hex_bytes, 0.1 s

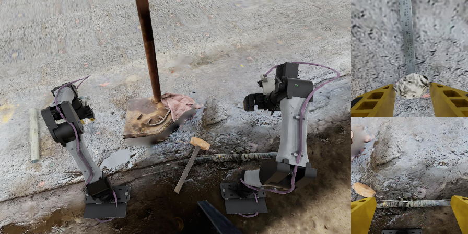R 343 619 466, 0 90 44, 100 -1 2, 94. L -493 869 557, 3 100 -1, 92 -2 39, 42. Camera 916, -1 83 56, 100 1 0

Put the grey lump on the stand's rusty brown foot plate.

8008008008008008000007EC8B57D57F580A865FFF
